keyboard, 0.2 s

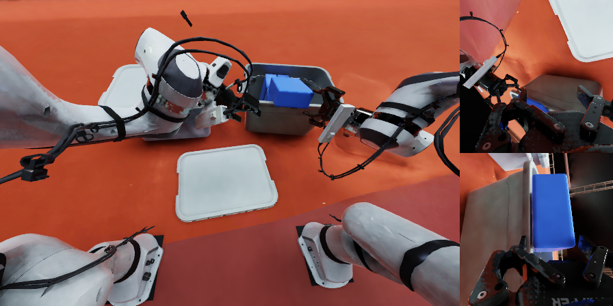R 343 369 473, -51 23 83, 3 -96 29, 88. L 80 350 353, 75 66 8, -64 68 36, 88. Camera 694, 2 86 50, 100 -2 0

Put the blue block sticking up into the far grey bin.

R> a7 f4 w12 L> x1
